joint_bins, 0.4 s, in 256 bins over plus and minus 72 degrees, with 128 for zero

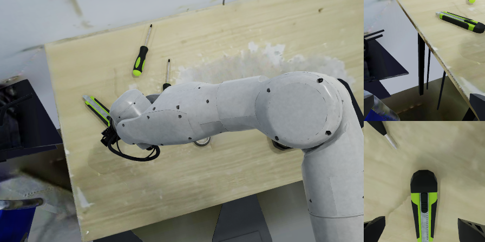R joints 17 -87 -39 -85 -30 -21 31, 471 102 109, 33 22 -92, -52 86 2, 60. L joints 122 -79 -152 -122 2 31 -82, 251 397 151, 74 -33 -58, -39 -92 2, 80. Camera 162 16 962, 30 -8 -95, -25 -97 0

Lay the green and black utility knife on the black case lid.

127 127 129 130 126 127 128 192 128 128 128 128 128 128 128 255
